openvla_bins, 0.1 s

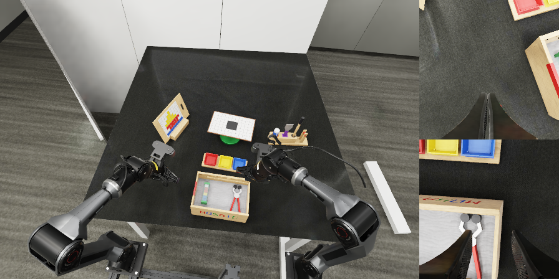R 168 148 931, -14 38 91, 98 17 9, 39. L -165 119 898, 20 17 97, 89 39 -25, 0. Camera 999, 2 -57 -82

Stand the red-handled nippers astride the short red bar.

117 135 132 114 131 126 96 128 128 128 128 128 128 0
